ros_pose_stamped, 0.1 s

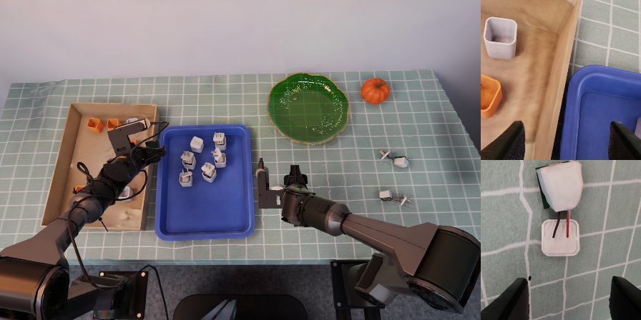R 219 -153 83, 37 -18 -91, 93 2 37, 43. L 349 232 110, 67 -9 -74, 10 -97 22, 49. Camera -3 -2 900, 36 -1 -93, -4 -100 0
right_pose: {position: {x: 0.2191, y: -0.1529, z: 0.0829}, orientation: {x: 0.697, y: 0.685, z: 0.072, w: 0.197}}
right_gripper: {position: 0.0433}
left_pose: {position: {x: 0.3489, y: 0.2316, z: 0.1102}, orientation: {x: 0.927, y: 0.088, z: 0.354, w: 0.083}}
left_gripper: {position: 0.0485}

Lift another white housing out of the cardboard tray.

right_pose: {position: {x: 0.2191, y: -0.1529, z: 0.0831}, orientation: {x: 0.698, y: 0.685, z: 0.072, w: 0.197}}
right_gripper: {position: 0.0443}
left_pose: {position: {x: 0.3892, y: 0.2655, z: 0.1011}, orientation: {x: 0.944, y: 0.079, z: 0.314, w: 0.060}}
left_gripper: {position: 0.0453}
